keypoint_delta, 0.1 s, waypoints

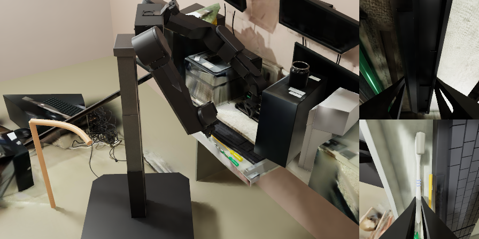R 149 1244 1668, 11 99 13, 86 -16 49, 10. L 385 1137 1708, -3 100 4, -82 0 -57, 56. Base. Camera 1154, 0 56 83, 100 0 0

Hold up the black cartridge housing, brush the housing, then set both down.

R499500499495502499509498506 L500500500483500489517500511 B500500501
